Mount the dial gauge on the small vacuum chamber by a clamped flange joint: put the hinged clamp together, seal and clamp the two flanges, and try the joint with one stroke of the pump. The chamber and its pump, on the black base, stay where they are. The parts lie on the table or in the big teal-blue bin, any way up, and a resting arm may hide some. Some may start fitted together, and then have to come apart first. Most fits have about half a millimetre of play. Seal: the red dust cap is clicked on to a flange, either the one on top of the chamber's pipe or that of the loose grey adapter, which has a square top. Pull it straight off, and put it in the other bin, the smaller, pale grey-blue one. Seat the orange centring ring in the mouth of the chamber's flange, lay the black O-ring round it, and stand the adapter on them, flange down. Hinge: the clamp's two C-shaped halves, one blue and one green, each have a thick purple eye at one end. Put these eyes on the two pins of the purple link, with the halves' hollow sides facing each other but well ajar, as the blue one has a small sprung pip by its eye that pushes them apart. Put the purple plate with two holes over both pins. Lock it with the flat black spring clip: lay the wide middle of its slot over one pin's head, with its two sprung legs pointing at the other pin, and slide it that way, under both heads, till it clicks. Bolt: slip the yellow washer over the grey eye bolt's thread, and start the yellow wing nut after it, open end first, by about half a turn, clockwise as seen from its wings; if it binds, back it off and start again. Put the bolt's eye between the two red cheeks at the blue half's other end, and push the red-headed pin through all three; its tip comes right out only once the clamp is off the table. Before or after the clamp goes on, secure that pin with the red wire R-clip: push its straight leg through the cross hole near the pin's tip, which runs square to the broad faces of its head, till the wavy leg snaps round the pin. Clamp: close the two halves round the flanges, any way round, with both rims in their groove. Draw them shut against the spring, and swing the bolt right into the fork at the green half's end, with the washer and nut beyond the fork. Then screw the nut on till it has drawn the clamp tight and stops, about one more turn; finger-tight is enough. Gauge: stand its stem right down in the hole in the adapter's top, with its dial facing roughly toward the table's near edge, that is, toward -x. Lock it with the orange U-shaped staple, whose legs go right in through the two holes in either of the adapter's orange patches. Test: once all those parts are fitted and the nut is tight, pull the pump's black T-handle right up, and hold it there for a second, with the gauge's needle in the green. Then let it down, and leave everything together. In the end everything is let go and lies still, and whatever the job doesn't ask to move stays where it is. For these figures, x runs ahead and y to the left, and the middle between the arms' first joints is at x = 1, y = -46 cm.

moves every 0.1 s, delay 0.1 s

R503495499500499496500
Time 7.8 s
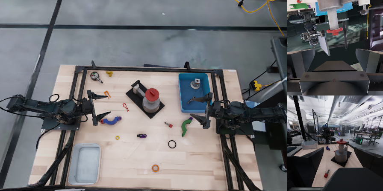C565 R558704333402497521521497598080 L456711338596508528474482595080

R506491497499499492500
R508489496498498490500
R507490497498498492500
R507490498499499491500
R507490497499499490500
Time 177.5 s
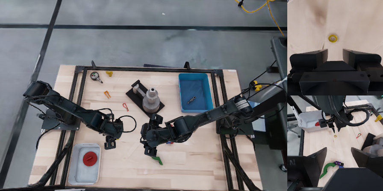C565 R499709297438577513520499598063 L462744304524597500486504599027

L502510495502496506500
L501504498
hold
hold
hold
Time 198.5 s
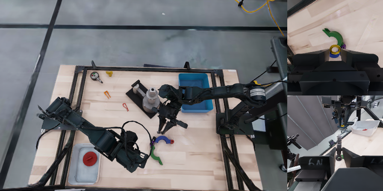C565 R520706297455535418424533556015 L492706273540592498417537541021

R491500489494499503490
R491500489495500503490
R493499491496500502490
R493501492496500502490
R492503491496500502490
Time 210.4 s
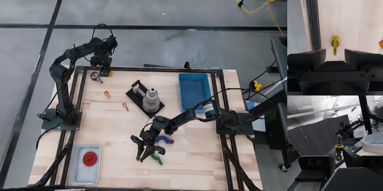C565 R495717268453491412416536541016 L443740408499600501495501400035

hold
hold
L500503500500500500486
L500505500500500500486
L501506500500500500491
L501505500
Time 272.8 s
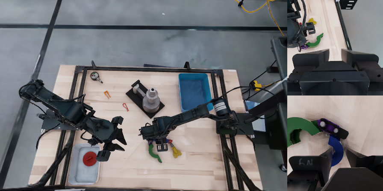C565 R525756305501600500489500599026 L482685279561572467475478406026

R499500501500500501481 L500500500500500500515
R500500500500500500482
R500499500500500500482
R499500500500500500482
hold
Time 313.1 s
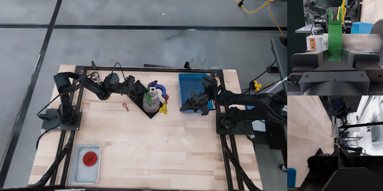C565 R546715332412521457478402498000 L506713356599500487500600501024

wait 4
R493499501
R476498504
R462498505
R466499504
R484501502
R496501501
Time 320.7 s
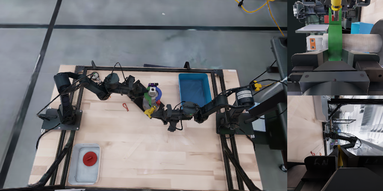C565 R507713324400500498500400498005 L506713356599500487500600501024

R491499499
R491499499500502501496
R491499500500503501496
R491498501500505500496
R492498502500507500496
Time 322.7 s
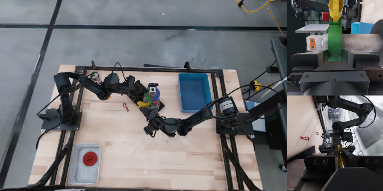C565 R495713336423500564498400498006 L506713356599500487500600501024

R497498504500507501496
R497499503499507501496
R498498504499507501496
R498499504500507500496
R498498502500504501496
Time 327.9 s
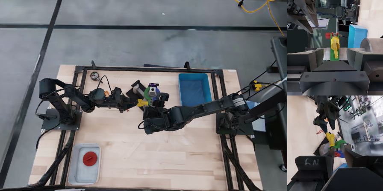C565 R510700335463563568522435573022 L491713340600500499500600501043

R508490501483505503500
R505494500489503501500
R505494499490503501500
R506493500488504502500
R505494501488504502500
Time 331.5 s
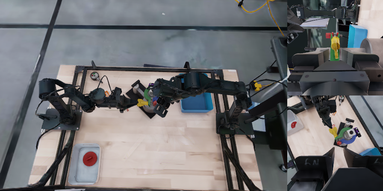C565 R519689334464591520546499589022 L492713340600500498500600496022

L505499501493503501500
L505499501494503500500
L503501500496502501500
L503500500
L504500500498501500500
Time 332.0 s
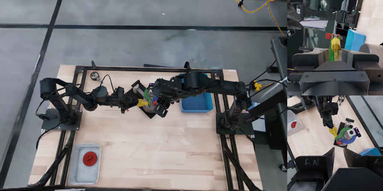C565 R519689334464591520546499589022 L494713341600501495498599488022

L505499501
L505499500
L504500499499501500500
L504501500
L505500500498501501500
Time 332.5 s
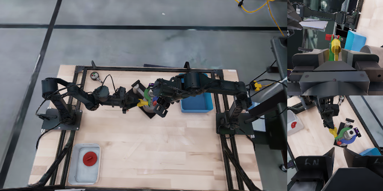C565 R519689334464591520546499589022 L496713341600501494498599486022

L505500500
L502500500
hold
hold
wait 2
L500501500499500500478
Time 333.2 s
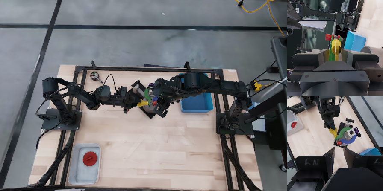C565 R519689334464591520546499589022 L497713341600501493497599484022

L500500501499500500478
L500500500500500500489
L500500499500500500495
L500500499500500500495
L500500500500500500495
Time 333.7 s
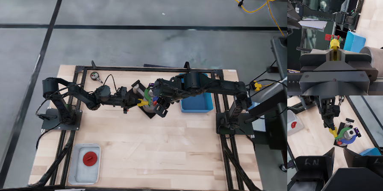C565 R519689334464591520546499589022 L497713341600502493497599484006

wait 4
L501500502500502500495
L501500503500505500495
L501501503501506500495
L501500502520503498495
L500500501539500495495
L500500500550498493495
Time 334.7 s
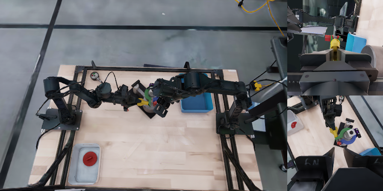C565 R519689334464591520546499589022 L498713342599502486500600510006

L500500500550498493495
L501499500549499493495
L501499500549499493495
L500499501549498493495
L500500501549498493495
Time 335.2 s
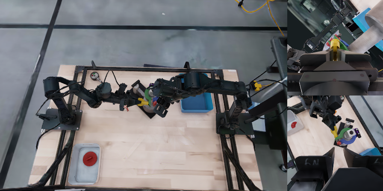C565 R519689334464591520546499589022 L498713342599500486511556582006

L500500501549498493495
L500499500550499493495
L501500500530500497495
L502501500510501501495
L502500500519500499495
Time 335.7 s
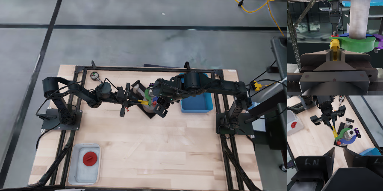C565 R519689334464591520546499589022 L498713342599501485515498599006

L501500500539500495495
L501500501550500492495
L500500501549499492495
L501500500549499493495
L501501500549499493495
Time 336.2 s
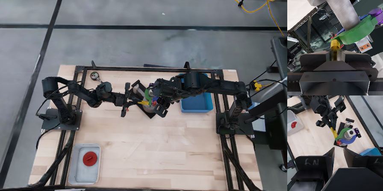C565 R519689334464591520546499589022 L498713342599502484513428569006

L501500500550500492495
L500499501550499492495
L500499501549499493495
L501500500549499493495
L501500501529500496495
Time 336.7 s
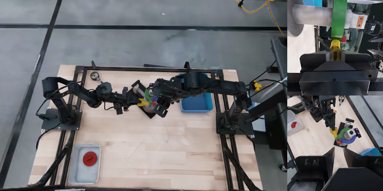C565 R519689334464591520546499589022 L498713342599503483502401489006

L500499500510500498495
hold
hold
hold
L501501501520500497495
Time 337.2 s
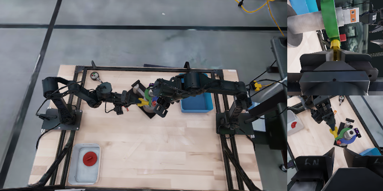C565 R519689334464591520546499589022 L498713342599503483500402480006

L500500500539500494495
L500499500530500496495
L501500500510500499495
hold
hold
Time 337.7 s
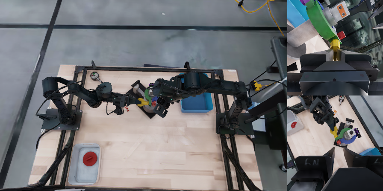C565 R519689334464591520546499589022 L498713341598504483494415448006

hold
hold
L501500500515499498495
L500500500529499495495
L500500500523500496495
L500501500508500499495
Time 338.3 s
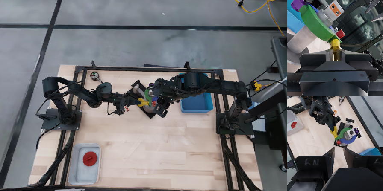C565 R519689334464591520546499589022 L498713341598503483490431428007

hold
hold
hold
L500500501515500498494
L500500500529499496494
L500499500522499497493
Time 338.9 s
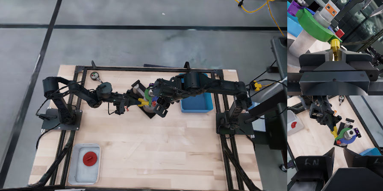C565 R519689334464591520546499589022 L498713341598504483489439421009

L500500501508500499491
L500500501500500500490
L500499501500500499490
L500500500500500500490
hold
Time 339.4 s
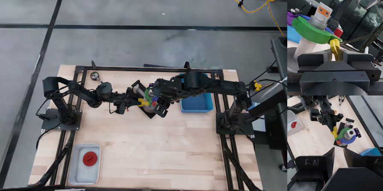C565 R519689334464591520546499589022 L498713341598504483487451414011

hold
hold
hold
L500499500501500500516
L500500500500500500516
L501500501500500499513
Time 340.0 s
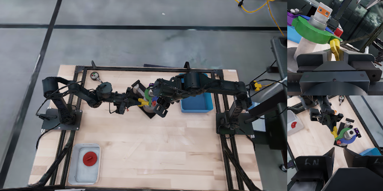C565 R519689334464591520546499589022 L498713342599504484488452413024

hold
hold
hold
hold
L494500500
L488500502
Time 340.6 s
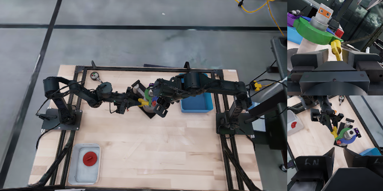C565 R519689334464591520546499589022 L498713342599504484488452413025

L484499502
L485498502
L489499501
L494494500
L496488499
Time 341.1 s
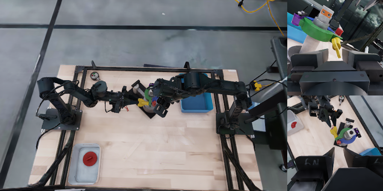C565 R519689334464591520546499589022 L492711343599503484488452413025

L497485500
L497485500
L498485500
L497486500
L498490500
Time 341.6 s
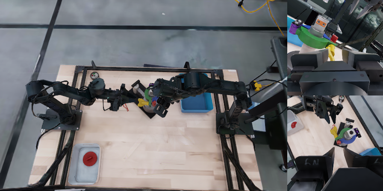C565 R519689334464591520546499589022 L491704343599503484488452413025

L499489500
L499487500
L499485500
L500485500
L500485499
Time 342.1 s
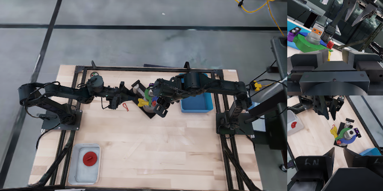C565 R519689334464591520546499589022 L490698343599503484488452413025

L499485499
L499486500
L499487500
L500486500
L500485499
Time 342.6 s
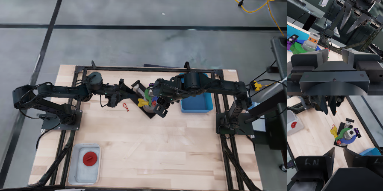C565 R519689334464591520546499589022 L490691343599503484488452413025

L499484499
L499484499
L500485500
L500487500
L499487500
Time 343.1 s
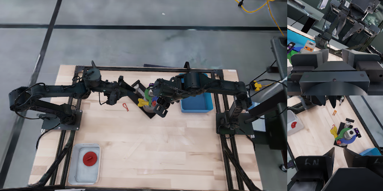C565 R519689334464591520546499589022 L490684343599503484488452413025

L499486499
L499484499
L500485500
L499485500
L499484499
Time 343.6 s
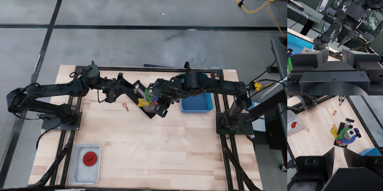C565 R519689334464591520546499589022 L490676343599503484488452413025

L499486500
L499486500
L499485499
L500485499
L500485500
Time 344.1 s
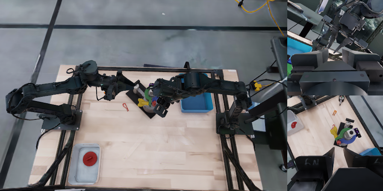C565 R519689334464591520546499589022 L490669343599503484488452413025

L499485500
L499485499
L499486499
L500492500
L500497500
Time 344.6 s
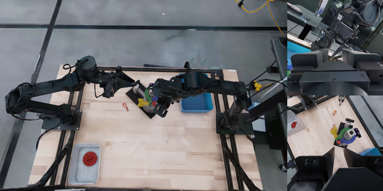C565 R519689334464591520546499589022 L490663343599503484488452413025

hold
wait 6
R498502499501501500500
R494508495503504500500
R488517489506508502500
R484524483509511504500
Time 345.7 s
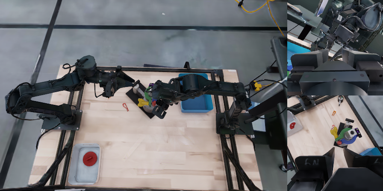C565 R517692332465590526551495586022 L490663343599503484488452413025

R482528477512513507500
R484529472513514511500
R487529469512514514500
R491526468511513516500
R495522468510510517500
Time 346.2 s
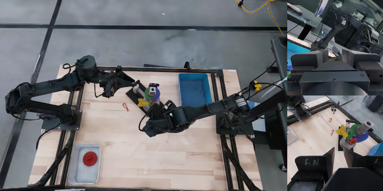C565 R510706318457574552570490571022 L490663343599503484488452413025

R499517471509508517500
R501512477506505514500
R501507486504503509500
R500503494501501504500
R500501499
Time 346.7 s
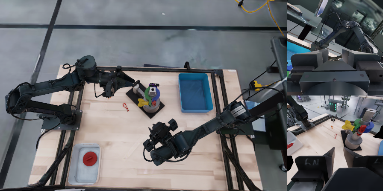C565 R509711309448558563576498565022 L490663343599503484488452413025

hold
hold
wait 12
L501504501498499502500
L506513505493498507500
L512526510486496513500
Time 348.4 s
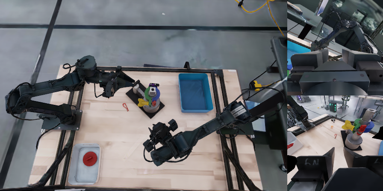C565 R509712309448558563576498565022 L491664343599505484489450414025

L516539515479493519500
L517553516474490524500
L515564516470486529500
L510573516469482532500
L502578514469479534500
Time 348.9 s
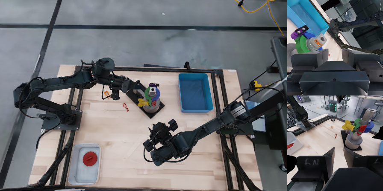C565 R509712309448558563576498565022 L497693351589545494536422448025

L494579512470476536500
L485579508473474537500
L476574505478472537500
L470566503482473536500
L466556502487474534500
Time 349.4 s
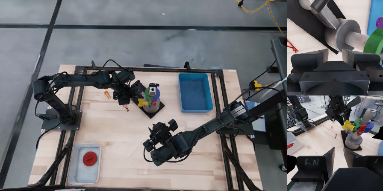C565 R509712309448558563576498565022 L487731354545589499589455508025

L465546500491476532500
L467535499495479528500
L471525499497483522500
L478517499499488516500
L488509500500494510500
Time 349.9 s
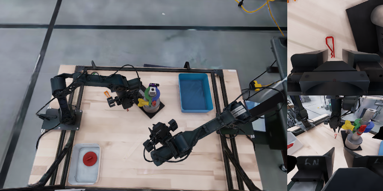C565 R509712309448558563576498565022 L471747354502600499591499541025

L496503500500498504500
hold
hold
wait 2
L500503500500500500506
L500507500500500500506
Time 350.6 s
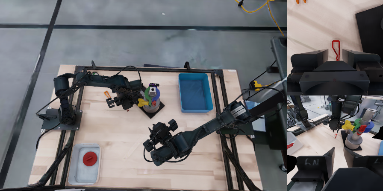C565 R509712309448558563576498565022 L470748354498600500590502543027

L501508501
L500507500
L500506500
L500506500
L501505500
